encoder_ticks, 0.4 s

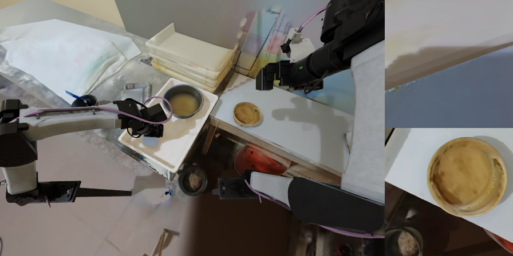R joints -12 76 99 -84 -5 -11, 273 -444 318, 48 -2 -88, -1 -100 2, 94. L joints -62 132 104 -58 -17 -58, 260 21 29, 30 8 -95, -3 -99 -10, 80. Camera -24 -175 609, 46 -2 -89, -2 -100 1
1909,2918,3171,1096,1993,1926,94,1346,3546,3231,1386,1850,1385,80

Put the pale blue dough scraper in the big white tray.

1909,2918,3171,1096,1993,1926,94,1338,3551,3221,1460,1853,1369,76
